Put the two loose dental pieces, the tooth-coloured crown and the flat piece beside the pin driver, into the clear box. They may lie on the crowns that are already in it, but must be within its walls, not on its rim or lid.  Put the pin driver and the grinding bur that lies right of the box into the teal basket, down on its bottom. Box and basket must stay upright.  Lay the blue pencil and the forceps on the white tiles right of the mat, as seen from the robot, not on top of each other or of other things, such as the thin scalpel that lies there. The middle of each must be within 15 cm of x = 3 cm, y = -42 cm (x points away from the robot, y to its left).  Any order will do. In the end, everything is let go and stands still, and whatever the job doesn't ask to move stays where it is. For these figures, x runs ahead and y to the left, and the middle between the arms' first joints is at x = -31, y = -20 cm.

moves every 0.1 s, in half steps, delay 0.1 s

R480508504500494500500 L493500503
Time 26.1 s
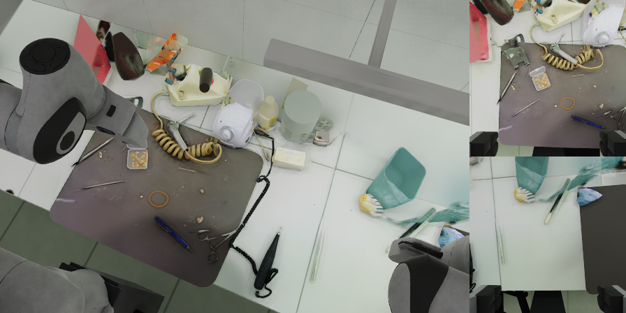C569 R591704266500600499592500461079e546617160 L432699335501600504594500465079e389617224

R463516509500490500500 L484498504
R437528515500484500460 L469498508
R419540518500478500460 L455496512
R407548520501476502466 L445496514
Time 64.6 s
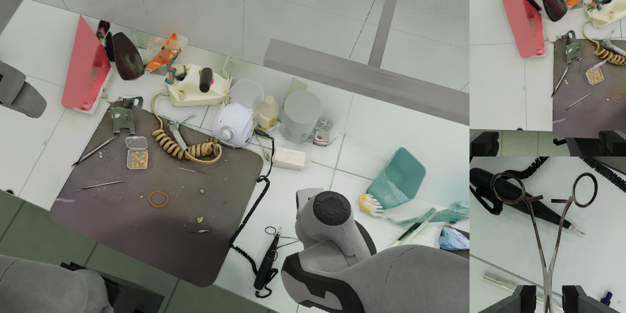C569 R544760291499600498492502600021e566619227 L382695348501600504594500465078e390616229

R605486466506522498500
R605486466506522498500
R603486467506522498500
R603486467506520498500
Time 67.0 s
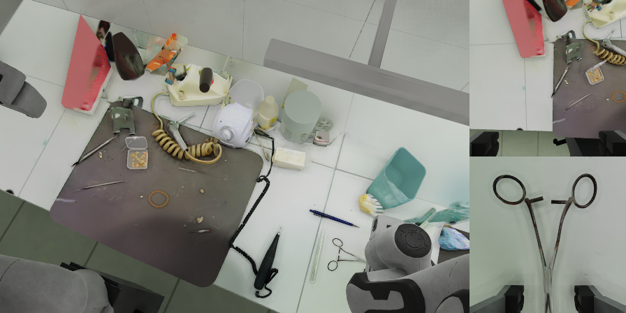C569 R584777280500600498525502597042e581626235 L382695348501600504594500465078e390616229

R499496507
R498496505
R500496504
hold
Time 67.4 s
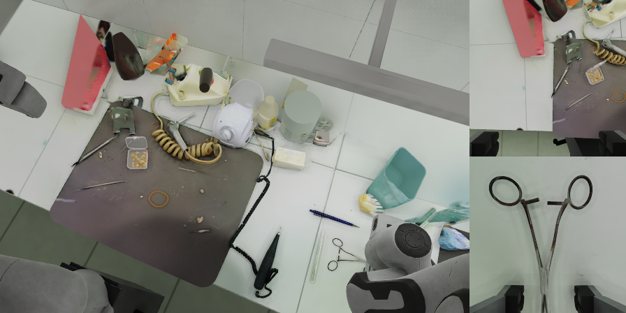C569 R584777281500600499526501597041e581626235 L382695348501600504594500465078e390616229

hold
hold
hold
hold
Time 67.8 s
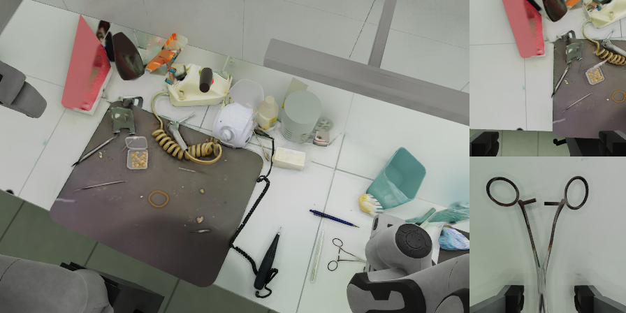C569 R584776281500600500526500596041e581626235 L382695348501600504594500465078e390616229

R497478499
R497456499
R490430502500504500495
R485406500497508499495
R468402502497510497495
R453408502497510497495
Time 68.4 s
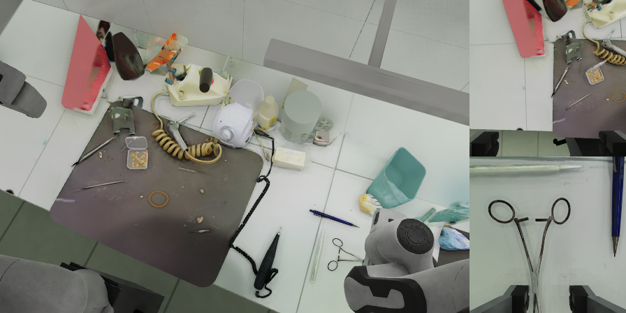C569 R581768285498600502531499595033e578622229 L382695348501600504594500465078e390616229

R434432503497510497495
R424454505495510498500
R419476509493512499500
R415490513493514499500
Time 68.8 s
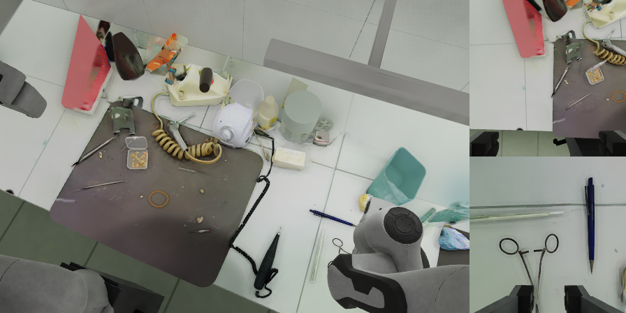C569 R572760288499600503535498594025e572617223 L382695348501600504594500465078e390616229

R411496521493516499500
R410498528494516500500
R409500532494516500500
R413506535494514500500
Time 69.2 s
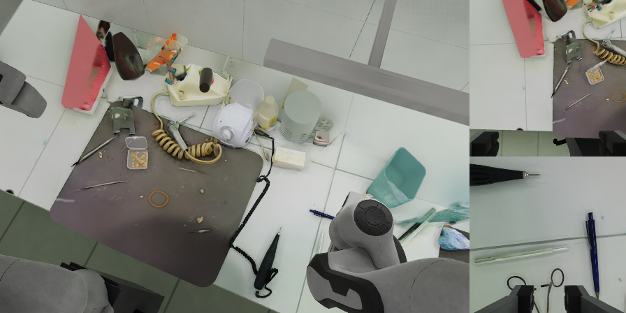C569 R558759291500600503542498591025e567617224 L382695348501600504594500465078e390616229

R413508535494514500500
R413512535493514499500
R414512537493514499500
R414512539493516499500
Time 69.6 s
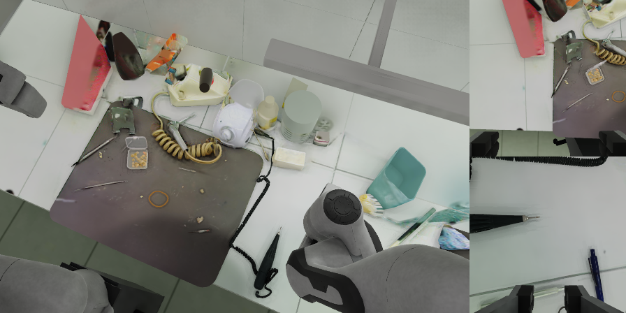C569 R544759296499600503548498587025e564619228 L382695348501600504594500465078e390616229

R415512541493516499500
R417512540493516499500
R417512540495514498500
R418512542495514498500
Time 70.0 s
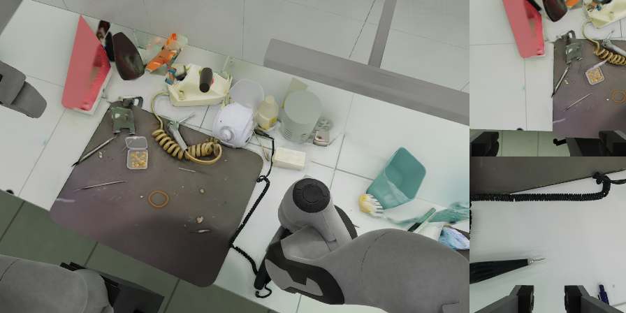C569 R529760302499600502556499583025e560622234 L382695348501600504594500465078e390616229

R416512543495514498500
R416510543495514498500
R414510543495514498500
R414510543495514498500
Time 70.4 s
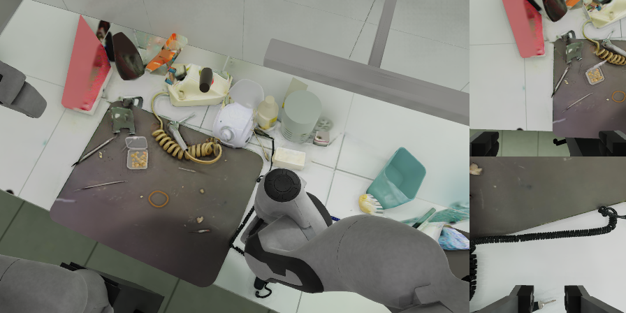C569 R517761306499600502561499579025e556625238 L382695348501600504594500465078e390616229

R415510545495514498500
R415510545494516496500
R413510546494516496500
R411510547495516498500
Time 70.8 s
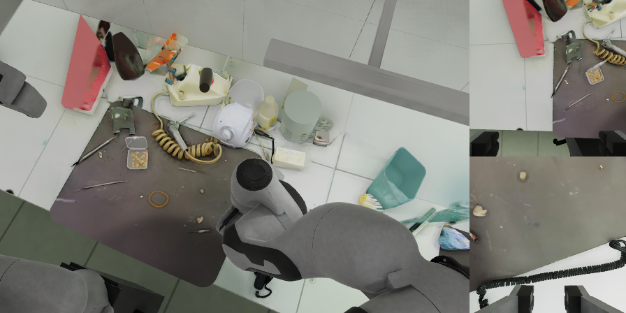C569 R503762312499600502568500574025e551630244 L382695348501600504594500465078e390616229

R411512547495514498500
R413514546495514498500
R437510536497510497500
R443512534497510497500
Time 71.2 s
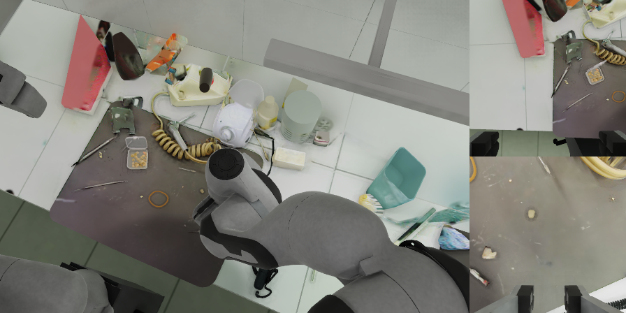C569 R491763317499600502572500570025e546634248 L382695348501600504594500465078e390616229

R450510531497510497500
R452508530497510497500
R460506525497506497500
R465508521495504498500
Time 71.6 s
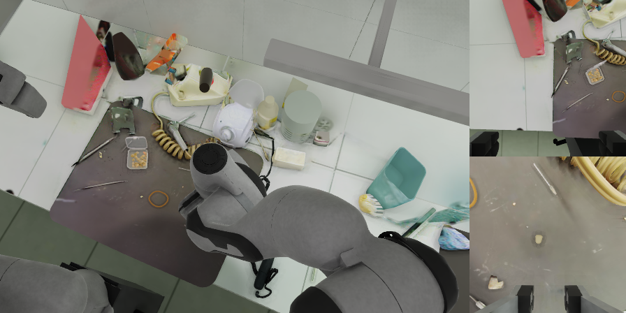C569 R484765320499600502575500566025e542639251 L382695348501600504594500465078e390616229

R473510518495504498500
R479512517497504497500
R481510516
R482510514
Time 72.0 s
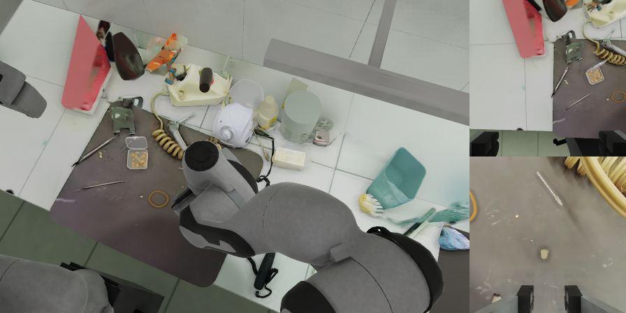C569 R480768322499600501576500565025e539642253 L382695348501600504594500465078e390616229

R481508512497502497500
R481506512
R484504513
R489498511
